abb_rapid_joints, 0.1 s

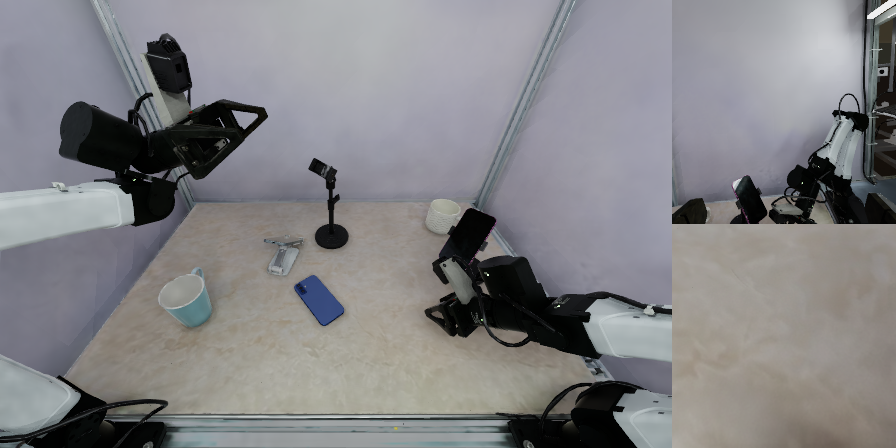R joints 31 67 19 2 -7 1, 240 -233 57, 53 46 -72, 57 -82 -10, 52. L joints -21 87 66 69 67 -45, 274 125 460, -10 -95 28, -99 10 0, 91. Camera -84 1 575, 77 0 -64, 0 -100 0
T_ROB_R: MoveAbsJ [31.2,66.9,18.9,2.0,-7.1,0.7], vmax, fine, tool0;
T_ROB_R: g_MoveTo 52.5;
T_ROB_L: MoveAbsJ [-21.4,87.2,65.7,69.4,67.0,-45.0], vmax, fine, tool0;
T_ROB_L: g_MoveTo 91.1;

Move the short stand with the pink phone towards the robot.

T_ROB_R: MoveAbsJ [17.7,57.8,11.9,8.4,-19.5,-9.2], vmax, fine, tool0;
T_ROB_R: g_MoveTo 52.3;
T_ROB_L: g_MoveTo 91.5;
